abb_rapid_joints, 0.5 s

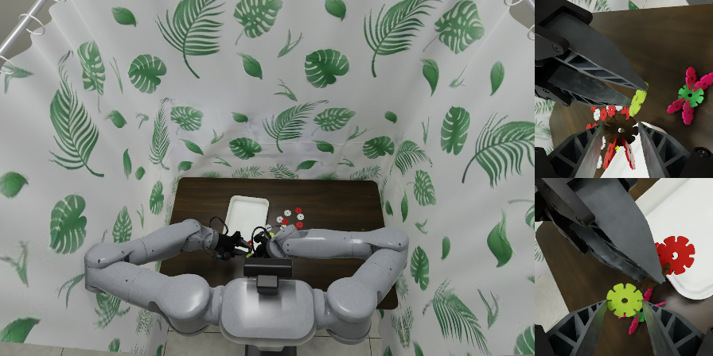R joints -30 -49 -8 -121 107 32 -31, 238 79 119, 1 58 -82, 71 -58 -40, 30. L joints 17 -18 27 -110 24 -33 -6, 274 93 116, 0 -81 -59, -42 53 -74, 31. Camera -122 -12 1320, 52 3 -85, 3 -100 -1
T_ROB_R: MoveAbsJ [-29.8,-49.0,-8.0,-120.9,107.4,32.4,-30.9], vmax, fine, tool0;
T_ROB_R: g_MoveTo 30.1;
T_ROB_L: MoveAbsJ [17.5,-18.4,26.7,-109.7,23.6,-33.1,-5.6], vmax, fine, tool0;
T_ROB_L: g_MoveTo 30.7;

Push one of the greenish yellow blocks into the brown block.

T_ROB_R: MoveAbsJ [-29.1,-49.4,-7.7,-119.5,107.5,33.3,-29.9], vmax, fine, tool0;
T_ROB_R: g_MoveTo 23.7;
T_ROB_L: g_MoveTo 24.2;
